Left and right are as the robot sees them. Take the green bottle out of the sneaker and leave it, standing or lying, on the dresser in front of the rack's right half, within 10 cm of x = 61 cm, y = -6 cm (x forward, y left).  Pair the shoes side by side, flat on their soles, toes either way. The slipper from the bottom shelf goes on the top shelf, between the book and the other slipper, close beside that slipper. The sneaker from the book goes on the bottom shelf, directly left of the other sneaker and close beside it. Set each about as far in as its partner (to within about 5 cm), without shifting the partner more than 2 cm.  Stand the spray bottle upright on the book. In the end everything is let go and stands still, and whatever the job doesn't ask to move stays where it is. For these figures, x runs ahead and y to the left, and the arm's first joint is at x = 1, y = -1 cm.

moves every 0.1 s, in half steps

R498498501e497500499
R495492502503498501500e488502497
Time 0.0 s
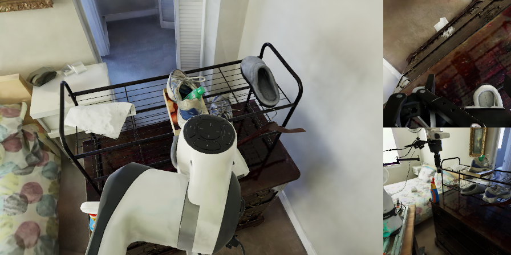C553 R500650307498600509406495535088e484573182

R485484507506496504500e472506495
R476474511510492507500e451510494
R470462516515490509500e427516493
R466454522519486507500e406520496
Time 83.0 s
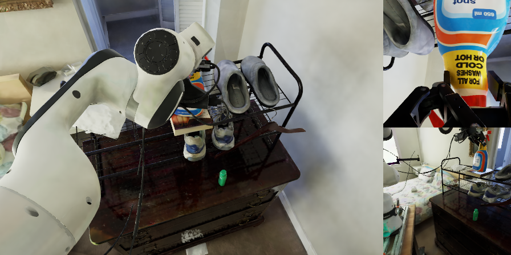C553 R494616394512569572401507510051e451578236

R491502513507492501490
R490506511507492501490
R489506509507492501490
R489506509505494502490
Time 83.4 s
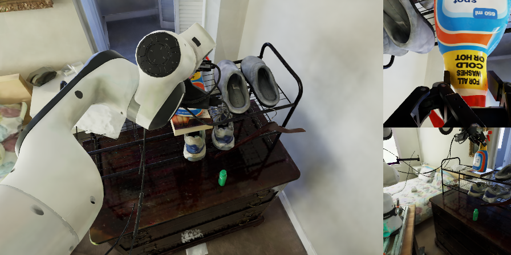C553 R494616395512568573401507510051e452578236

R488506508505494502490
R488506508505494502490
R488506508505494502490
R487506506503494503490
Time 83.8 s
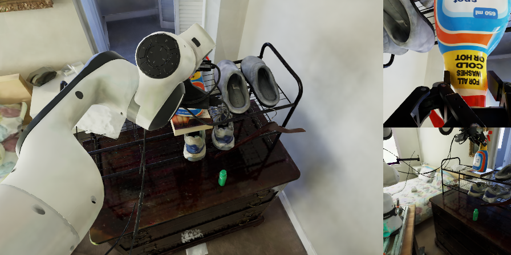C553 R494616395512567573401508510051e453578236

R489506505503494503490
R488506503502494504490
R489508500
R490508498
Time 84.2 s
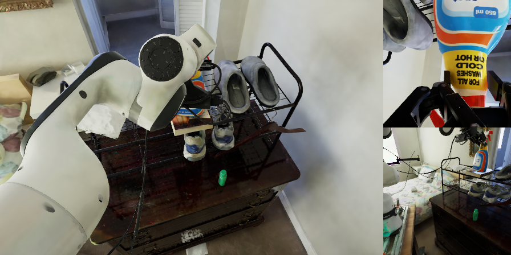C553 R494616396511566575401507508051e454576236

R490508498
R489508496
R489508496
R492508497
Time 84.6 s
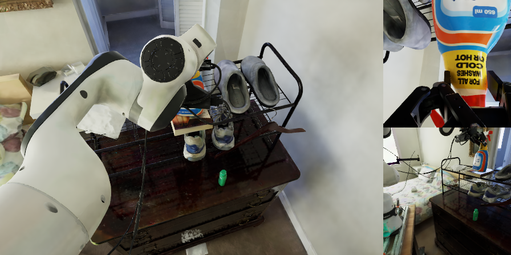C553 R493616396509565575400506507050e455576236

R494508496
R496508495
R498508496
R498508496
R498508496
R499504498498500501522
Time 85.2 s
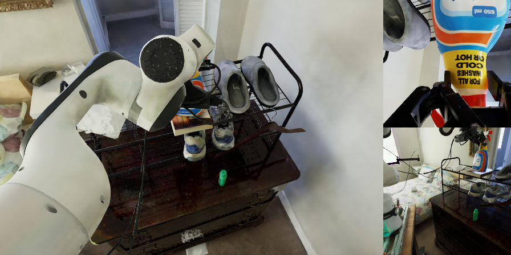C553 R493615396509565575400506507050e455576236

R502500499500500500522
R502500499500500500522
R504498500499500498516
R510492482501500497507
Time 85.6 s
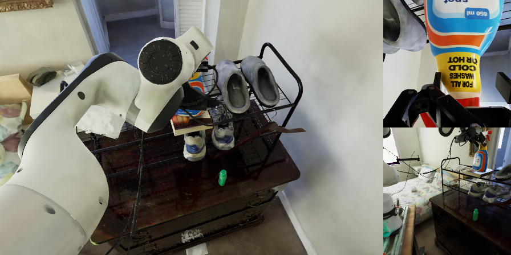C553 R491617396508566575400505506072e455576235

R512488464
R511484436
R509480417
R510470406501502493500
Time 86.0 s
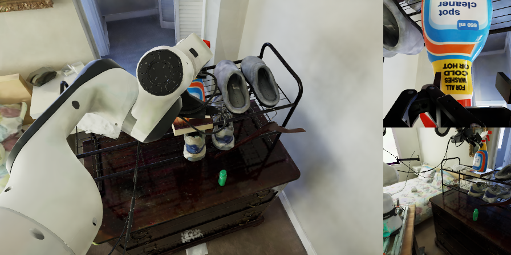C553 R489616389505565575400502505072e454575228

R512462400500504491500
R514466419500504489500
R515444421500504489500
R515424421500504489500
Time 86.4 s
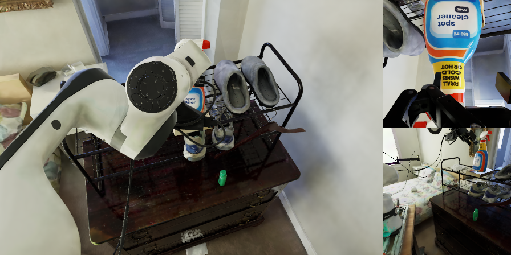C553 R488612378505565576400503505072e450576218

R517416431499504492500
R518418442499504492500
R519444459499506492500
R519464474497506493500
